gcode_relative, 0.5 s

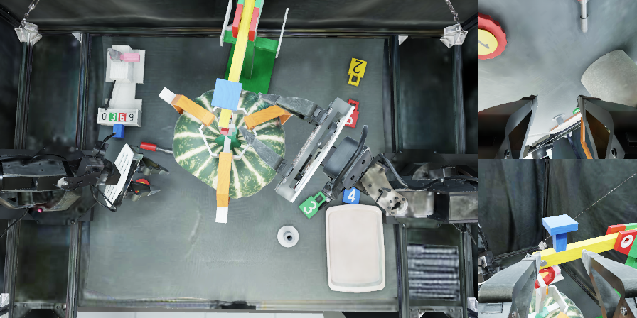R 100 -25 424, 53 85 4, 84 -53 11, 46. L 13 192 79, 0 -66 -75, 79 -46 41, 45. Camera 0 -2 853, 9 0 -100, 1 -100 0

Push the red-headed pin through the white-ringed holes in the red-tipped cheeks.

T1 G91 G1 X0.2 Y-0.4 Z-0.1 A0.0 B0.0 C0.0 S46.8
T2 G91 G1 X77.3 Y62.4 Z-8.4 A15.1 B14.0 C18.3 S45.3
